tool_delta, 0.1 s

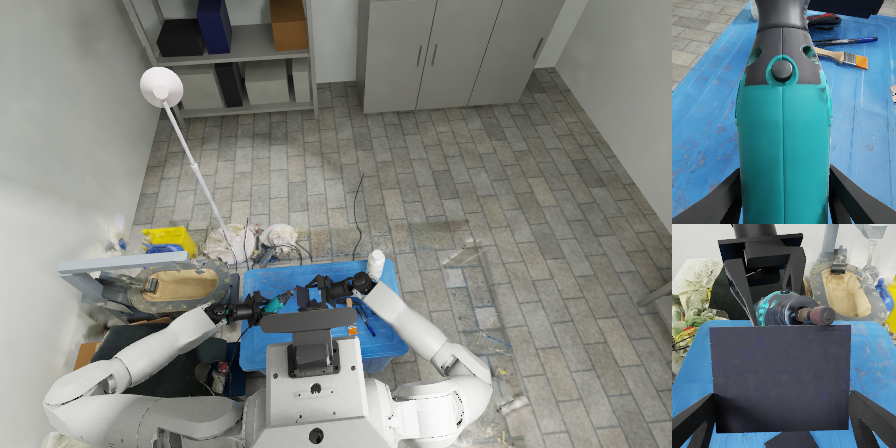R -114 1276 542, -93 37 -8, -9 0 100, 79. L -251 1325 521, 81 50 31, 36 -1 -93, 51. Camera 1456, -1 83 56, 100 1 0

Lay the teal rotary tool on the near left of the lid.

R503507497500500500494 L500503500500499501479
